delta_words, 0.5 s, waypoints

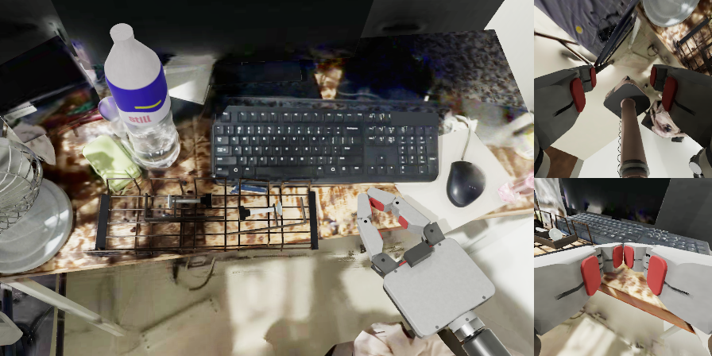R 239 770 324, -45 19 87, 86 -14 48, 12. L -324 603 13, -2 100 0, 67 2 74, 106. Camera 795, 6 91 42, 100 -7 0

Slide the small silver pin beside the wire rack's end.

R left 12 near 5 ccw 1 close 1 L right 0 tipaway 0
